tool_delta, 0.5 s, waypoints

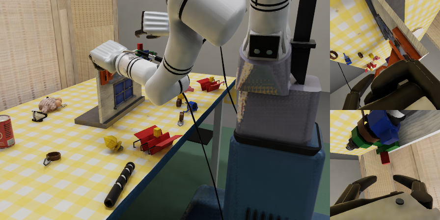R -82 126 1121, -52 51 69, -85 -20 -49, 29, tips -7 74 133, -6 126 140, -14 89 85, -32 88 81, -51 93 79. L -134 184 853, 18 52 84, -71 -52 48, 34, tips 13 68 134, 15 124 141, 20 86 84, 37 87 77, 55 94 72. Camera 391, 0 35 93, 100 0 0

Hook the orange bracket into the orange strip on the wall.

R500500500500500500504t500501500m500500500l500500500 L503504501500500499466t500500500i500500500l500500500
